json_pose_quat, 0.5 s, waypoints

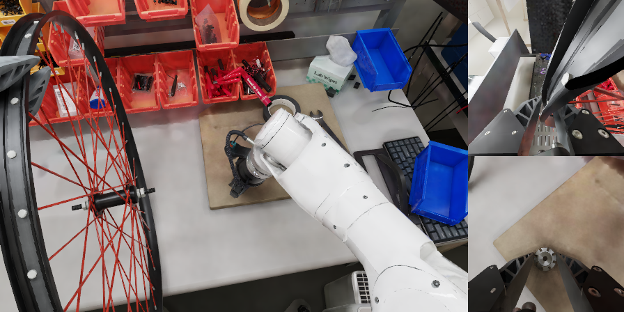R 607 -29 41, 20 28 -94, 81 -58 0, 37. L 483 182 567, 80 -61 1, 1 0 -100, 13. Camera 270 6 771, 49 -2 -87, -4 -100 0
{"right": {"position": [0.607, -0.029, 0.041], "rotation": [0.079, -0.875, -0.451, -0.154], "gripper": 0.037}, "left": {"position": [0.483, 0.182, 0.567], "rotation": [0.316, -0.312, 0.631, -0.636], "gripper": 0.013}}

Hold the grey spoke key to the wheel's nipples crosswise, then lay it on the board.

{"right": {"position": [0.607, -0.030, 0.038], "rotation": [0.080, -0.875, -0.452, -0.155], "gripper": 0.050}, "left": {"position": [0.485, 0.184, 0.562], "rotation": [0.315, -0.315, 0.634, -0.632], "gripper": 0.000}}
